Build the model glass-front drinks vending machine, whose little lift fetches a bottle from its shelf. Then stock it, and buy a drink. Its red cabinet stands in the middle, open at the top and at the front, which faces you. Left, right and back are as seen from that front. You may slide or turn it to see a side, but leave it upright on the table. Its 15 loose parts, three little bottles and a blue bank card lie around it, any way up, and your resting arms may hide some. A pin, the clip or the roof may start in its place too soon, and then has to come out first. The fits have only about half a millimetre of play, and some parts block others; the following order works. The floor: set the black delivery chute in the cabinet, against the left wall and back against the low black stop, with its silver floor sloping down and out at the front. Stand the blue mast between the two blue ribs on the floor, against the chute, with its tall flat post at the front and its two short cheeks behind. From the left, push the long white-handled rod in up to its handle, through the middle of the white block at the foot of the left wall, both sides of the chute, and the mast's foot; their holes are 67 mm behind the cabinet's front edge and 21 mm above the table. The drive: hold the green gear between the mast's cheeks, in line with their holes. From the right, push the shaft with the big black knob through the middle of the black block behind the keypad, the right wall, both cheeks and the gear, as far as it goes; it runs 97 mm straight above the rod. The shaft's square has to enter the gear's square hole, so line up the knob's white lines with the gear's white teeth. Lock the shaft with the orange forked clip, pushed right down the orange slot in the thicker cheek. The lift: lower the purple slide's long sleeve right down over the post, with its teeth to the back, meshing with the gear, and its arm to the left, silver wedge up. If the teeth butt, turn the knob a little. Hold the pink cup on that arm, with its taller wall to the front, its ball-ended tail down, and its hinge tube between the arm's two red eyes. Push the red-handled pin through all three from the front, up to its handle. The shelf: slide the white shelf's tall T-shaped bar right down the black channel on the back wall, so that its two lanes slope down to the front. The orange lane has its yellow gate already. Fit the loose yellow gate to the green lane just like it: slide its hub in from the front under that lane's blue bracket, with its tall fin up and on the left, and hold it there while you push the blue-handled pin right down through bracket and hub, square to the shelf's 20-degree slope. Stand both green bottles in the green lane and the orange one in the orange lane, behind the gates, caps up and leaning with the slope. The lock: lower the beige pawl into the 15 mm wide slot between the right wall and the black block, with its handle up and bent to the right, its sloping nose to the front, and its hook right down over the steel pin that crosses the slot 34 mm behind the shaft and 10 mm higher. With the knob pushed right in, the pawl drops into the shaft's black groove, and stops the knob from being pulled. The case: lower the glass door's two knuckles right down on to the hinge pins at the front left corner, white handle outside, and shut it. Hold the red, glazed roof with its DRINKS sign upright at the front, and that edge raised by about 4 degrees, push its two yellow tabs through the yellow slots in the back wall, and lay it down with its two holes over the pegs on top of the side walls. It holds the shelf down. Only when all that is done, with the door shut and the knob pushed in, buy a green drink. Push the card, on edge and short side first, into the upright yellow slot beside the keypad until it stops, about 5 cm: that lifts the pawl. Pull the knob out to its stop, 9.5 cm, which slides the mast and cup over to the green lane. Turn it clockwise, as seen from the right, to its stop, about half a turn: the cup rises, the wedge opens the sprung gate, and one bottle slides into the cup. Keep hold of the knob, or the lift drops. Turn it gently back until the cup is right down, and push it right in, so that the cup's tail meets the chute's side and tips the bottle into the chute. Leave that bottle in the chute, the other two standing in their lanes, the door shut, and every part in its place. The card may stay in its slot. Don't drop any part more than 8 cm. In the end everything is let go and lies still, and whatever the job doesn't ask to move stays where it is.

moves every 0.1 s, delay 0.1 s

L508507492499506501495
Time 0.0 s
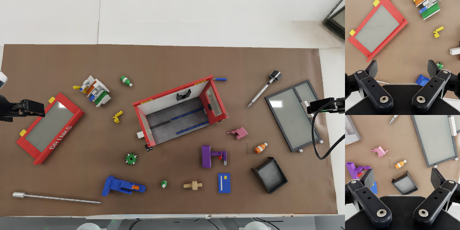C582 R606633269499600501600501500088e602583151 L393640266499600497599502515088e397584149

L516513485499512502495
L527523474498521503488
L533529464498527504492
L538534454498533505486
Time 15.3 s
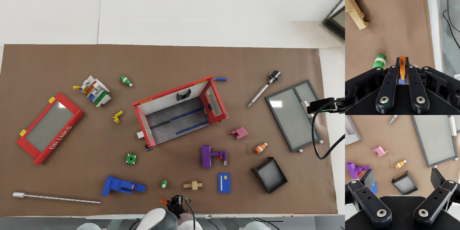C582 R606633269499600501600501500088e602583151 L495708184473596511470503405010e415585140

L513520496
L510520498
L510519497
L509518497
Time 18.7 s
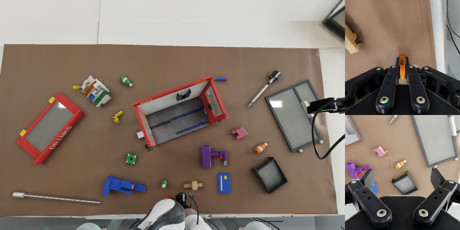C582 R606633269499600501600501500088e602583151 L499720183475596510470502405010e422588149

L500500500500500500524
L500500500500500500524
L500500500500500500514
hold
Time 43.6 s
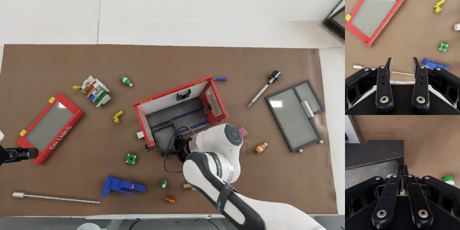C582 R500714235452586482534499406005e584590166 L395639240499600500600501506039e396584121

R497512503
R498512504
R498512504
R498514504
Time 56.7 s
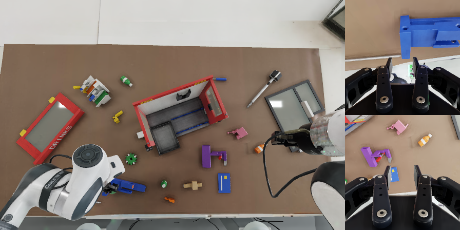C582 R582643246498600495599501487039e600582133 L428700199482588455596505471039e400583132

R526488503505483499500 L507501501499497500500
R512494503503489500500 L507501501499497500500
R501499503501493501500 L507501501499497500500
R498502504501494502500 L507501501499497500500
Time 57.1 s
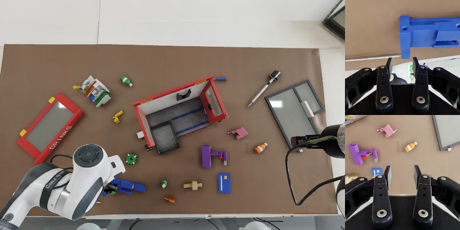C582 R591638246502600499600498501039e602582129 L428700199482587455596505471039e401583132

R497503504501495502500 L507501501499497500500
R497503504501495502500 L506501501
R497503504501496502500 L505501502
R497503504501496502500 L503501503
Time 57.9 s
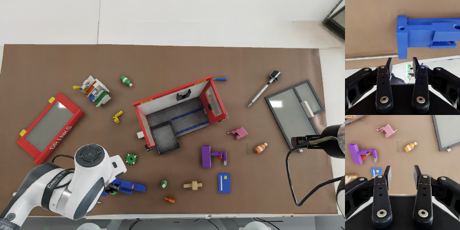C582 R591638246502600499600498502039e602582129 L429700199483587454596505473039e401583133

R497503504501497502500 L501500503
R497503503 L501500503
R497503502 L501500503
R496503502 L501499503
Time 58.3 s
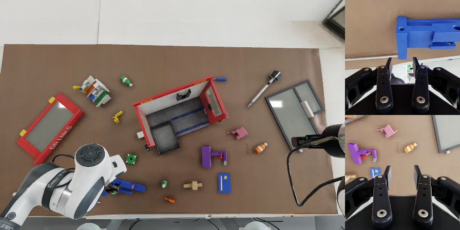C582 R592638247502600500600498504039e602582129 L429700199483587454596505473039e401583133

R496503501 L500499502
R496502501 L500499502
R497502501
R497502501
R497502501
R497502501
R497501501
R497501501
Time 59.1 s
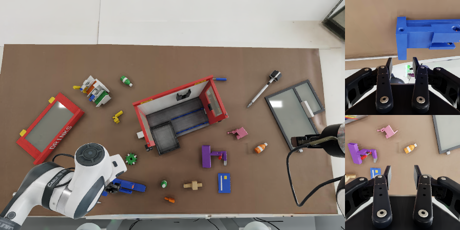C582 R592638247501600500600499505039e602582129 L429700200483587454596505473039e401583133

R497501500
R497501500
R497501500
R497500500
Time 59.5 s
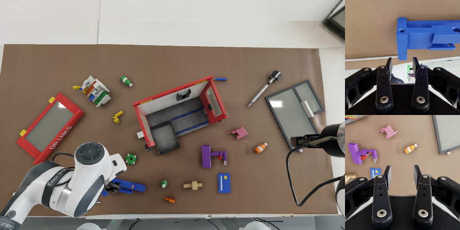C582 R591638247501600500600499505039e602582129 L430700200483587454596505474039e401583134

R497500500
R497500500 L499502498
R498500500 L499505496500499499500
R498500500 L499506496
L498508495
L497511494
R498500500 L497512493
L497513493
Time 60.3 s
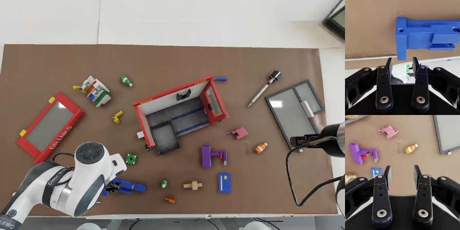C582 R591638247500600500600500505039e602582129 L429701199484587453597504475039e401583134

L497514493
L497513494
L497514494
L497514494
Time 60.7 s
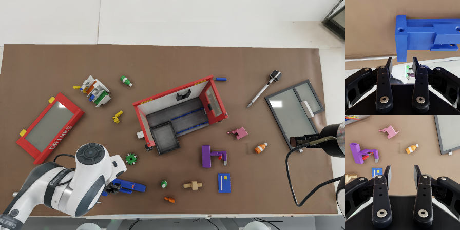C582 R591638247500600500600500505039e602582129 L429703198484586452597504475039e401583134

L497513495
L497514494
L498514494
L498513494
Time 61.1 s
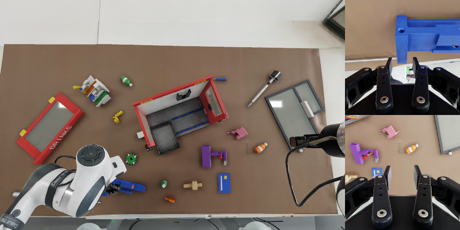C582 R591638247500600500600500505039e602582129 L428706197484586452597504475039e401583134

L498514494
L498514494
L498514494
L498511495
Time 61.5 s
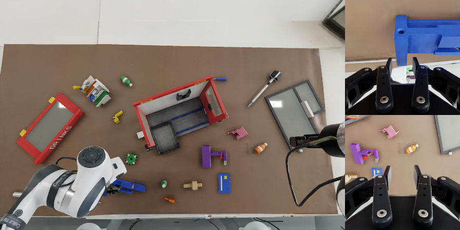C582 R591638247500600500600500505039e602582129 L428708196484586452597504475039e401583134

L498509496
L498507497
L499506498
L499506498
L499506498
L499506498
L499506498
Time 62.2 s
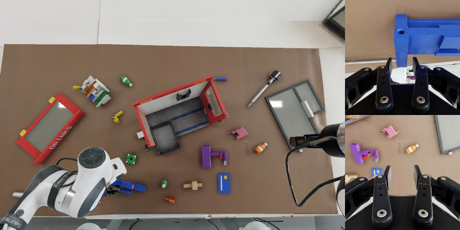C582 R591638247500600500600500505039e602582129 L428709195484587452597504475039e402583135

L499505498
L499503498
L499501498
hold
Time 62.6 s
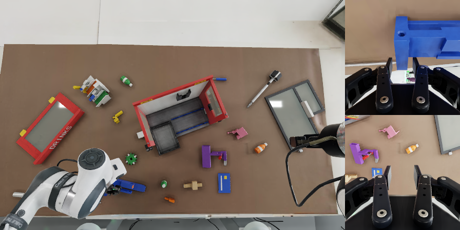C582 R591638247500600500600500505039e602582129 L428710195484587453597504475039e402583134

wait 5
L500498499
L500498499
L500498499
L500498499
hold
hold
hold
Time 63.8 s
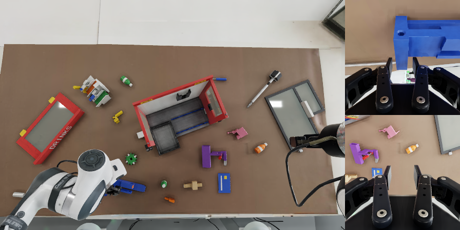C582 R591638247500600500600500505039e602582129 L428710195484587454597504475039e401583134

hold
hold
L500500500500499499461
L500500501500499499461
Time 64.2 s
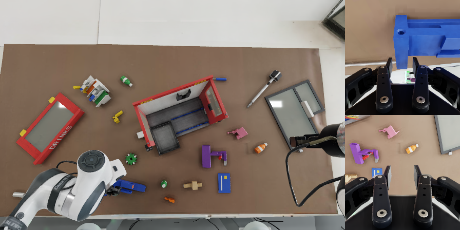C582 R591638247500600500600500505039e602582129 L428710194484587454597504475039e401583133

L500500501500499499462
L500500501500500500478
L500500501500500500480
L500500501500500500480
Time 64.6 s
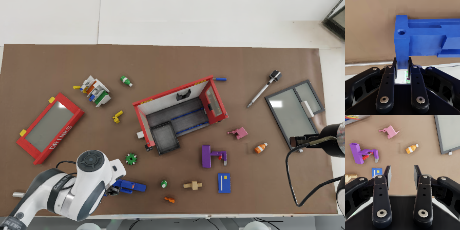C582 R591638247500600500600500505039e602582129 L428710194485587454597504475020e401583133

L500500501500500500480
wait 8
R488493497500497503500 L500486501
R476486494500495506500 L500472500
R459475489501491511500 L511453504503498495490
R448465484501489513500 L522437507505496490490
R439456479501486516500 L535424510509493484490
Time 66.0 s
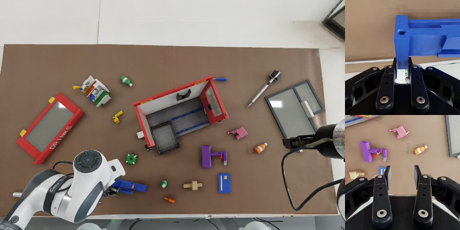C582 R582636247492600501599508511039e602582129 L429705195487588455597502476020e400583129

R434451475501485517500 L541418512511492481490
R431450474501484518495 L545416512512491480490
R430450473500483518495 L546417511512491479490
R430451474500483518493 L546419511512491479490
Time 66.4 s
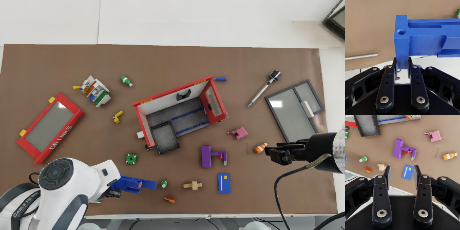C582 R561623241473596501593526526037e603582127 L442683200509594466597485484020e395585116

R430452475500482518500 L547421512511490479490
R430453476500482518500 L547422512511489479490
R430454477500482518500 L548422514511488479490
R433457479500483517500 L549422516511487479490
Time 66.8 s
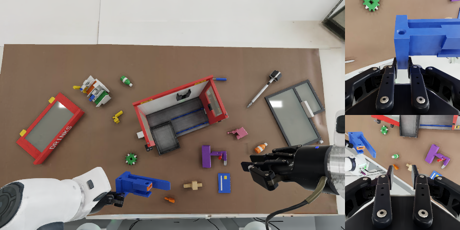C582 R539609234453588497580544542032e604582127 L457661204534592481592463488020e391589105

R436459482500484515500 L550422516511487479490
R444465486500486513500 L547426515511488480490
R451470490500487511500 L545430514510489481490
R468480495500491506500 L539439512508490484490
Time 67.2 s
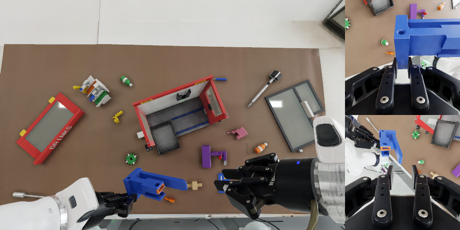C582 R520598227439579490564556553032e603582129 L471639209556583498583444491020e388591100

R481488500500495503500 L535447510506491486490
R491493501 L525465506503493492490
R494495501 L516479503501495496490
R496496500 L511489501499497498490
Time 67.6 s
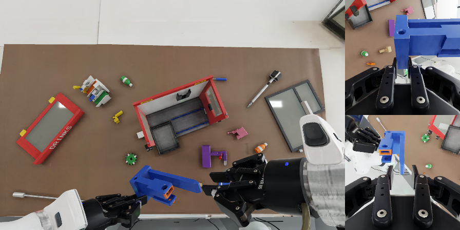C582 R515595226437576487559558556032e602582132 L479626212566575508575435491020e386592098

R496496500 L508492500498497499490
R496496500 L508493500498497499490
R496496500 L507493500498497499490
R496496500 L507493500498497499490
R496497500 L507493500498498499490
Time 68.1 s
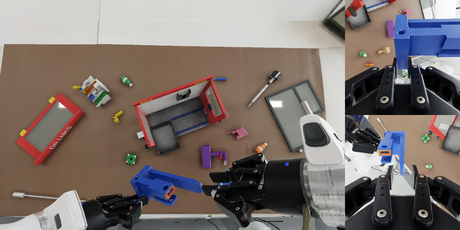C582 R515595226436576487558558557032e602582132 L479625212567574508575434491020e386592098

R498498500 L507493500
L507493500
L507493500
R502500499 L507493500
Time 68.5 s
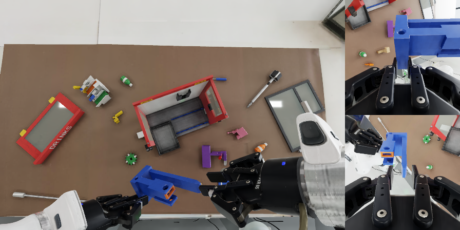C582 R513594227436576487558558557032e602582133 L479625212567574508574434491020e386592098

R502500499 L507494501
R502500499 L505496501
R502500499 L504498501
R502500499 L502500502
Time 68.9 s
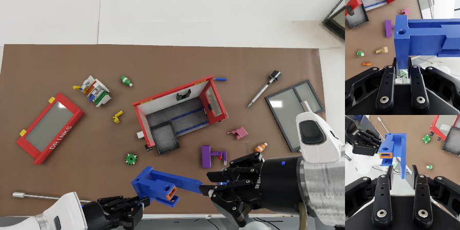C582 R513594227437576486558558557032e602582133 L480623212567573509574433493020e386592098

R502500499 L502500502
L502500502
L502500502
L502500502
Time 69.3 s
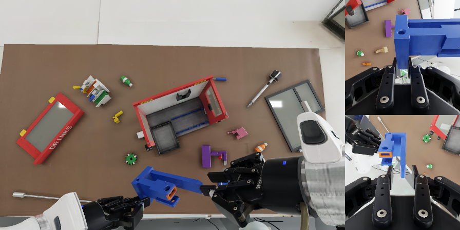C582 R514594226437576486558558557032e602582133 L480623212567573509574433493020e386592098

L502500502
L502500502
L502501502
L501501503
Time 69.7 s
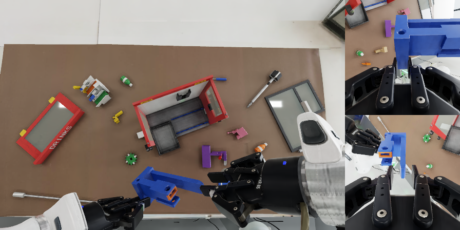C582 R514594226437576486558558557032e601582133 L481623212567573509574433493020e387592098

L501501503
L500501503
L500501503
L500501503
L500501503
L500501503
L500501503
L500501503
L500501502
hold
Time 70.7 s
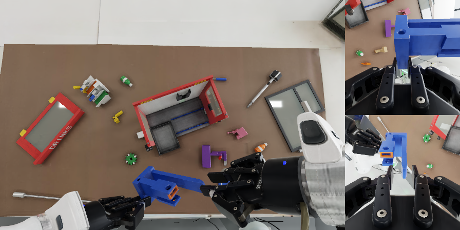C582 R514594226437576486558558557032e601582133 L481623212567574508574433493020e387592098

hold
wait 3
R499503500499500499500
R497506500
R497507500
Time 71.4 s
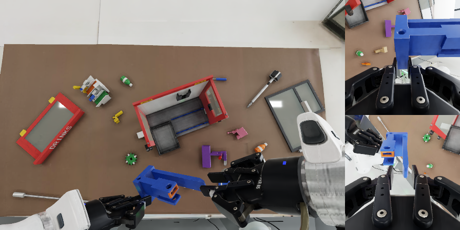C582 R514594226437576486558558557032e601582133 L481623212567574508574433494020e387592099

R496509500499499499500
R495511501
R495511501
R495512500499500499500
